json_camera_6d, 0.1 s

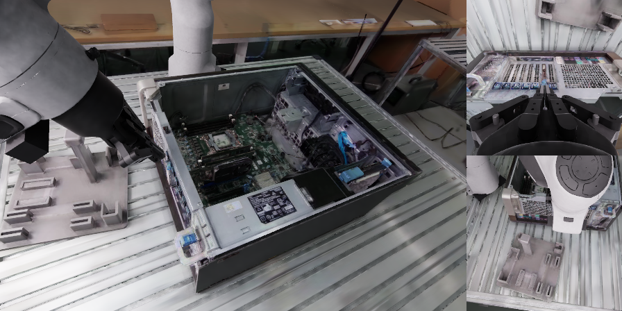R -131 -6 389, 33 44 84, -41 -73 55, 2. Camera 492, 15 -64 -75
{"arm": {"position": [-0.131, -0.006, 0.389], "rotation": [-0.853, 0.518, 0.059, -0.407, -0.732, 0.546], "gripper": 0.002}}

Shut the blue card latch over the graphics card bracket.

{"arm": {"position": [-0.132, 0.000, 0.397], "rotation": [-0.856, 0.514, 0.058, -0.405, -0.737, 0.541], "gripper": 0.000}}
